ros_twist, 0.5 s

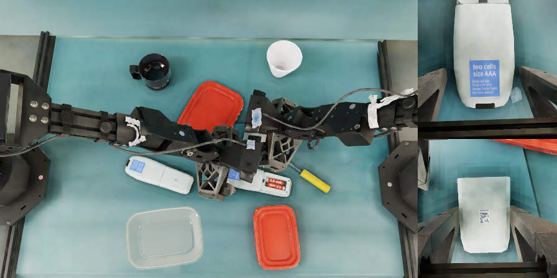R 100 -100 15, 9 44 -89, 98 -22 -1, 44. L 21 -49 15, -10 -49 -87, -98 21 0, 66. Camera -144 7 835, 29 1 -96, 2 -100 0

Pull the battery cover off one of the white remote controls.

right_twist: {linear: {x: 0.000, y: 0.004, z: 0.004}, angular: {x: 0.02, y: -0.01, z: 0.00}}
right_gripper: {position: 0.000}
left_twist: {linear: {x: 0.003, y: 0.030, z: 0.060}, angular: {x: -0.06, y: -0.08, z: -0.01}}
left_gripper: {position: 0.067}
